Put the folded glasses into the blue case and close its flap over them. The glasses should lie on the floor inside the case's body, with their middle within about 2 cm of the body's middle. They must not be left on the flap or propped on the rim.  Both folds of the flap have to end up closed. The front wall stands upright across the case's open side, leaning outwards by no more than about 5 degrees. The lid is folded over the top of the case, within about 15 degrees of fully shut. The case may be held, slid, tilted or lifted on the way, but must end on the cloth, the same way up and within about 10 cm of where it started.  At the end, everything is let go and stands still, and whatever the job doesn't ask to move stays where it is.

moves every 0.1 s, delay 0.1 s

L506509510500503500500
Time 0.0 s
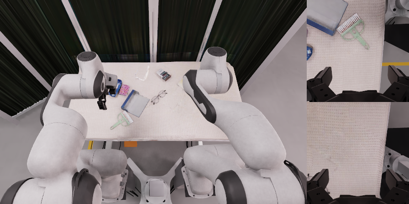C562 R556711369501600496504496400085e562623254 L433712365499600496503496400085e436623250

L512519520500506500500
L517528528500508500500
L522536533499510499500
L523540535498511499500
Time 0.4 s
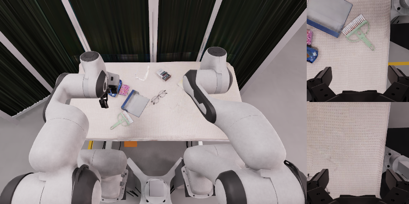C562 R556711369501600496504496400085e562623254 L435715369498600499499499400085e436621254

L523539536497511499500
L523537537497511499500
L524536538498511498500
L524535538498511498500
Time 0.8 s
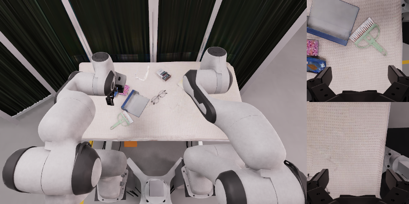C562 R556711369501600496504496400085e562623254 L441725379498600499489499401085e436617268

L524535537498511498500
L524536537498511498500
L524536537498511498500
L524536538499511498500
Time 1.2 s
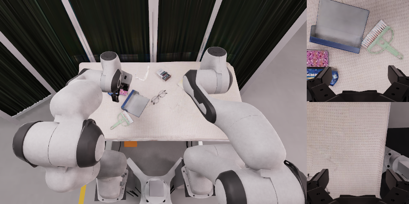C562 R556711369501600496504496400085e562623254 L447734388498600499480499402085e437616284

L525537538499511498500
L524537537499511498500
L524537537499511499500
L523537537499511499500
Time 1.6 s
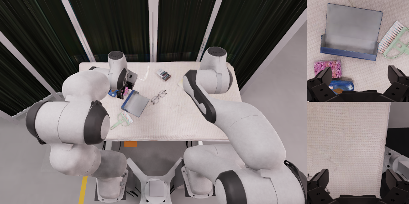C562 R556711369501600496504496400085e562623254 L453743398499600500470500405085e438617299

L522536536499510499500
L516528528499508500500
L514525525499507500500
L511522522499507500500
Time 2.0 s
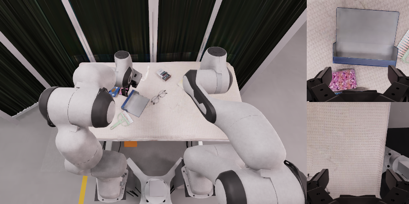C562 R556711369501600496504496400085e562623254 L458751407500600500463500407085e440620312

L510519520500507500500
L509518518500507500500
L508516515500506501500
L507515513500505501500
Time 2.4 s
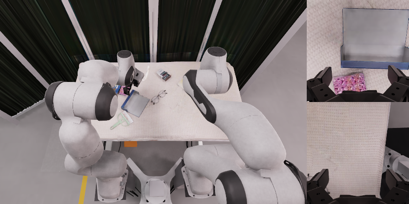C562 R556711369501600496504496400085e562623254 L461755411501600500459500409085e441623318

L507514512500505501500
L506513511500505501500
L505513511500505501500
L505513511500505501500
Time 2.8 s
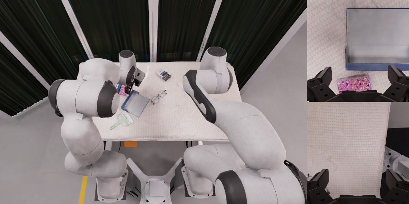C562 R556711369501600496504496400085e562623254 L462757414501600500457500410085e442625321

L504511509500504501500
L503510507500504501500
L502508505500503501500
L502507504500503501500
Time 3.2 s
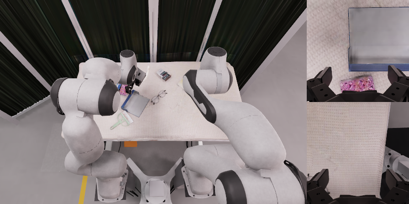C562 R556711369501600496504496400085e562623254 L463758415501600499456500410085e442626323

L501507504500503501500
L501507504500503501500
L501507503500503501500
L501507503500503501500
L501507503500503501500
L501507503500503501500
L501507503500503501500
L502506503
L502505503
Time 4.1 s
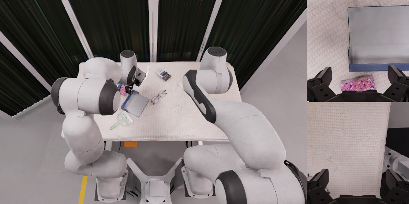C562 R556711369501600496504496400085e562623254 L463759415500600500455500411085e442626324

L501502502
hold
hold
hold
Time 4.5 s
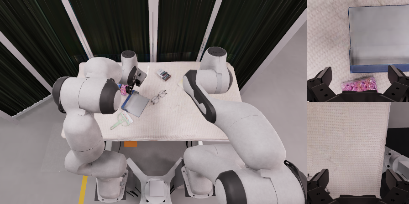C562 R556711369501600496504496400085e562623254 L464760416500600499454499411085e442627325

hold
L504510505500500500465
L508519509500500500465
L511525512500499500466
L511525512500499500481
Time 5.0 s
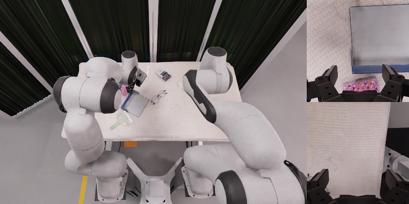C562 R556711369501600496504496400085e562623254 L464762417500600500453500412061e443628327

L508524509500498500484
L504520506500497500486
L501515504500497500487
L500512502500497501500
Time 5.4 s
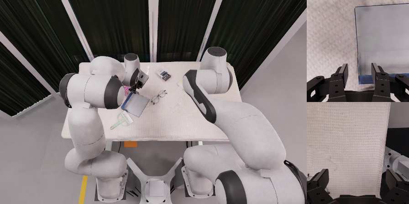C562 R556711369501600496504496400085e562623254 L467769419501600499452500412036e444632332

L500510502500497501500
L499506502500497501500
L499507502501497501494
L499507502501496501494
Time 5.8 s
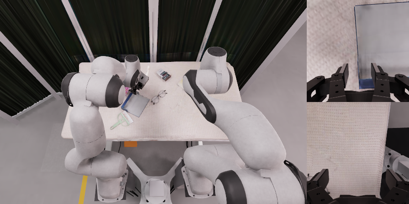C562 R556711369501600496504496400085e562623254 L467772419500600499451499413036e444633334

L499508501501496501494
L499506501500496501500
L499504501500496501500
L499502501500496501500
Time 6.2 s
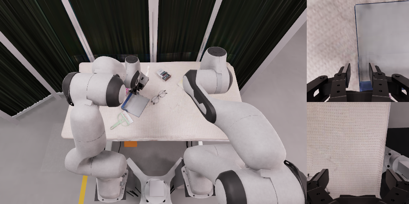C562 R556711369501600496504496400085e562623254 L467774419500600499451500413030e444634335

L499501501501496501500
L499500501501496501500
L499500501500497501500
L499500500500497501500
L498500500500497501500
L498500500500497501482
L499500500500497501482
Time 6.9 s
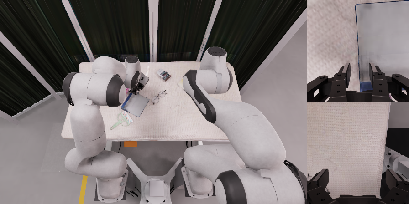C562 R556711369501600496504496400085e562623254 L467774420501600499452500413029e444634336

L499500500500497501483
L498500500500497501500
L499500500500497501500
L499500500500497501500
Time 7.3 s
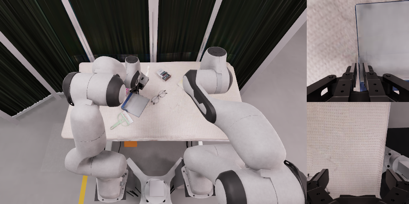C562 R556711369501600496504496400085e562623254 L467774420501600499452500412012e444634336

L499500500500497501500
L499500500500497501500
L499500500500497501500
L498500500500497501500
L499500500
L499500500500498500488
L499500500500499500488
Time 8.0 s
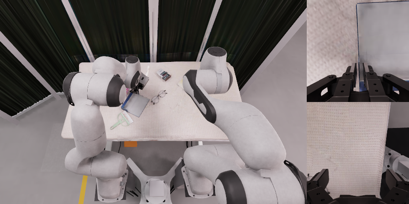C562 R556711369501600496504496400085e562623254 L467775420500600500454500411012e445634336

L500500500500500500489
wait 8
L500499500
L503496499502503503497
L506493499504506507497
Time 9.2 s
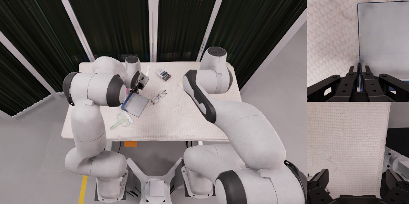C562 R556711369501600496504496400085e562623254 L467774420499600500454499411003e445634336

L510490497506510509497
L514488494507512510497
L517486490508514510497
L516485485508515509497
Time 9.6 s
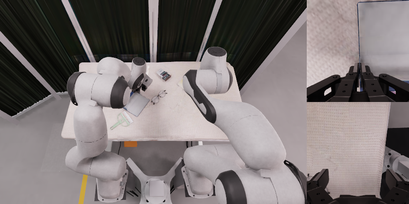C562 R556711369501600496504496400085e562623254 L470774420490599506444499417003e449634334

L516484480508514509497
L515484476508513508497
L514485474509511508497
L514485472509510508497
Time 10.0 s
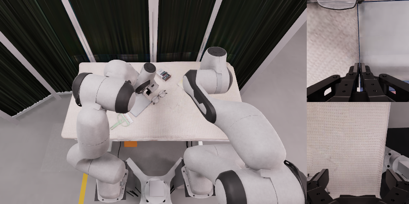C562 R556711369501600496504496400085e562623254 L476772418480597517432499427003e454633330

L511486474509506507497
L509487476509504507497
L506489479512501509497
L504490480515500513497
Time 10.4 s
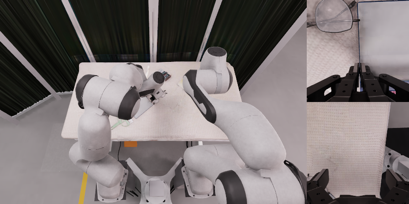C562 R556711369501600496504496400085e562623254 L482770413473592529426499433003e459630325

L500495484512499511497
L499500487509499508497
L495503492504499504497
L490506496502498502497
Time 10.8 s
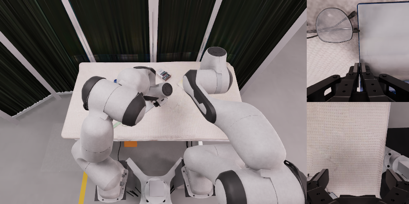C562 R556711369501600496504496400085e562623254 L484769410464584541425501433003e464630322

L489500497
L492494496
L498488492
L502484489
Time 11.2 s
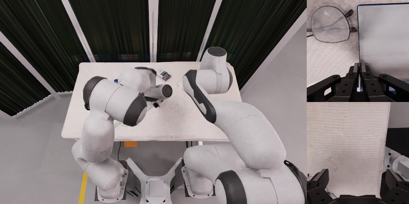C562 R556711369501600496504496400085e562623254 L483770410463583542426501433003e464631322

L501486489
L499489490
L495495491
L492500492
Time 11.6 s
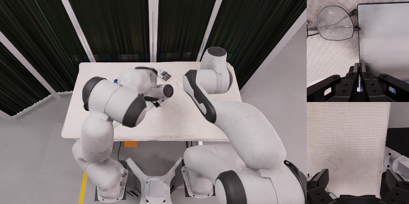C562 R556711369501600496504496400085e562623254 L484768410463582543426501433003e464630321

L492500492
L492502493
L491504494
L491507495
L491509495
L492508496
L494506496
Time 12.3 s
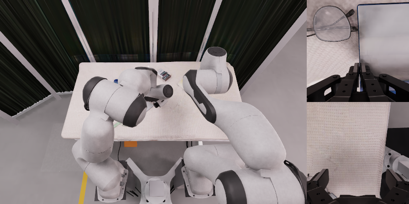C562 R556711369501600496504496400085e562623254 L483769409462582542426500433003e464630321

L495503497
L496502497
L496501498
L496501498
L496501498
L496501498
L496501498
L497501497
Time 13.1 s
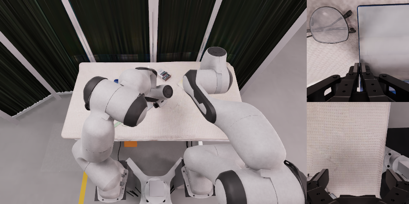C562 R556711369501600496504496400085e562623254 L483770409462582542426500432003e465631322

L498501497
L499501496
L500501496
L500501496
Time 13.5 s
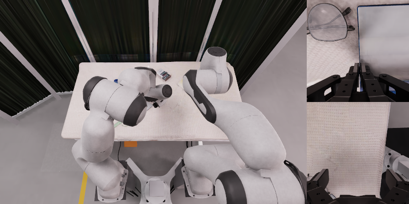C562 R556711369501600496504496400085e562623254 L482770410462583542427500432003e464631322

L501501496
L501501496
L501501496
L501501496
L501501496
L500501496
L500500496
L500500497
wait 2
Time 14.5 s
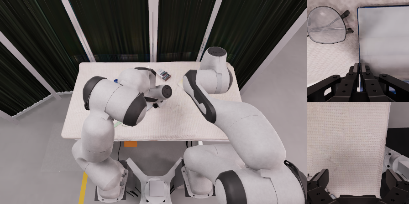C562 R556711369501600496504496400085e562623254 L482771409462583541427500432003e464631322

hold
L500498499497500498497
L500497499495500496497
L499495500492500494497
L499494500490501492497
L498493500488501491497
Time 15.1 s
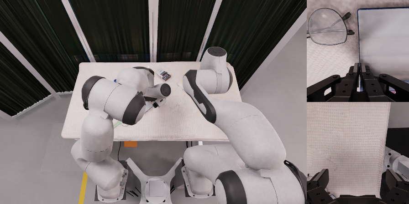C562 R556711369501600496504496400085e562623254 L482771409465586538427501431003e463630323

L497492500487501490497
L496494500487501489497
L497495500487502489497
L497497499487502489497
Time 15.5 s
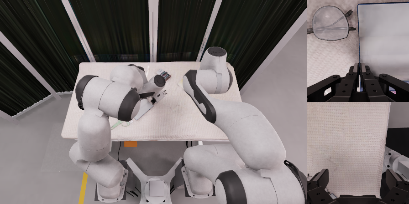C562 R556711369501600496504496400085e562623254 L482771410474593527428500431003e458630325

L498498499487502489497
L498499500487502488497
L499500502487502488497
L499500504488503489497
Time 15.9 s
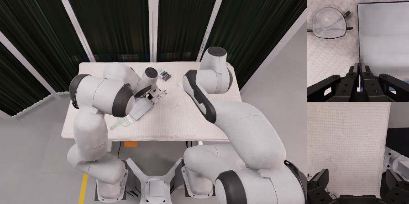C562 R556711369501600496504496400085e562623254 L480771410486598514428500430003e453630327

L500501505489503490497
L501503504489502492497
L503505504490502492497
L505507504492502494497
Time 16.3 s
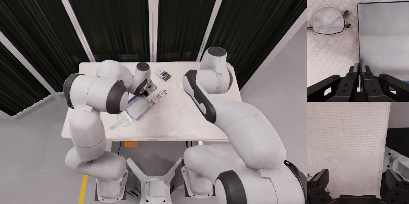C562 R556711369501600496504496400085e562623254 L478771410496600506428501431003e448630329

L506508504494503496497
L506509503496503498497
L507508502496502498497
L507507502497502498497
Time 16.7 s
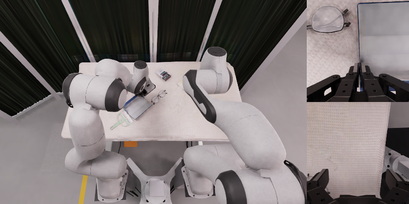C562 R556711369501600496504496400085e562623254 L478772411498600502428500431003e447631331

L506506503497502498497
L506505503497502498497
L506505503497502498497
L506505503497502498497
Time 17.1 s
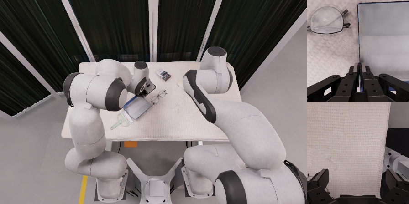C562 R556711369501600496504496400085e562623254 L478773411498600502428500431003e447631331

L506505503497502498497
L506505503498502498497
L506504503498502498497
L506503503498502498497
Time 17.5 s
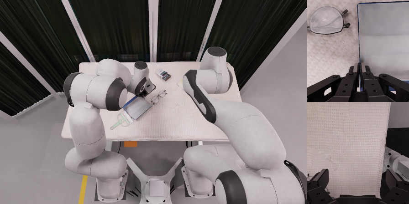C562 R556711369501600496504496400085e562623254 L478774411498600501428500431004e447632332

L506503504498502498497
L506503504498502498497
L506503504498502498497
L506503503498502498497
L506503503498502498497
L505503503498502499497
L504503502498502499497
L504502502498502499497
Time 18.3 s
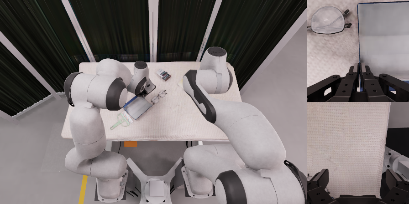C562 R556711369501600496504496400085e562623254 L478774411499600501428500431003e447632332

L504502501498502499497
L504502501498502499497
L504502501498502499497
L504502501498502499497
L504502501498502499497
L503502501
L503501501
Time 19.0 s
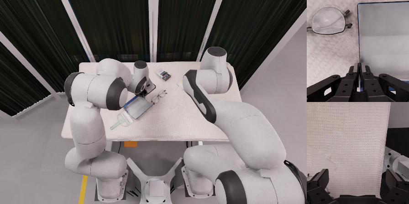C562 R556711369501600496504496400085e562623254 L479774411500600500427500431003e447632333

L502501500
L502501499
L501501499
L501501499
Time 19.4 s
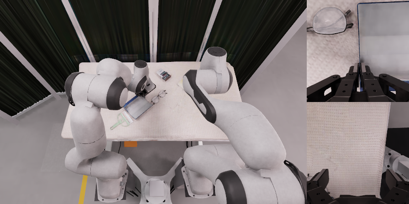C562 R556711369501600496504496400085e562623254 L479774412500600500427500432003e447633333

L501501499
L501501499
L501501499
L501501499500500500521
L501501499500500500521
L501501499500500500521
L500501499500500500508
